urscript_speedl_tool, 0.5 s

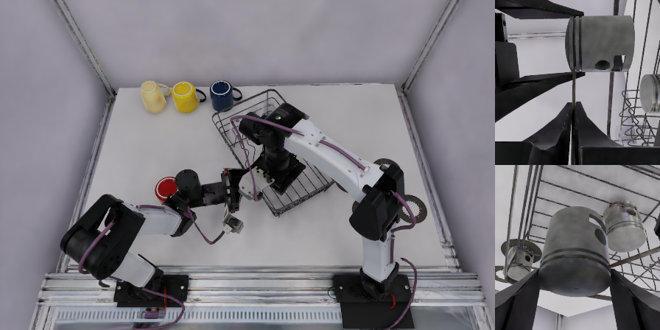R 73 764 427, 1 100 0, -76 0 65, 58. L -5 764 417, 99 2 17, -2 100 4, 2. Camera 954, -3 86 51, 100 3 0

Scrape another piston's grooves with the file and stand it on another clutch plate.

speedl(in_tool([0.002, -0.023, 0.002, -0.02, 0.01, 0.76]), a=5) # right
rq_move(204) # right
speedl(in_tool([0.018, -0.001, 0.011, 0.00, 0.05, 0.00]), a=5) # left
rq_move(255) # left
